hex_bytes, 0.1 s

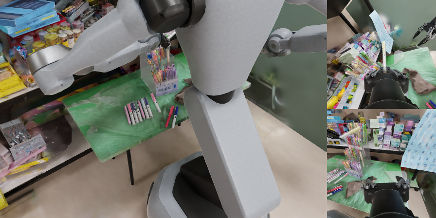R 295 760 1176, -60 55 58, 68 -4 74, 90. L 15 657 1121, 28 51 82, 70 47 -53, 11. Camera 968, 0 70 72, 100 0 0

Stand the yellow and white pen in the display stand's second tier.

8008008008008008000008A57758887B68248ECFFF
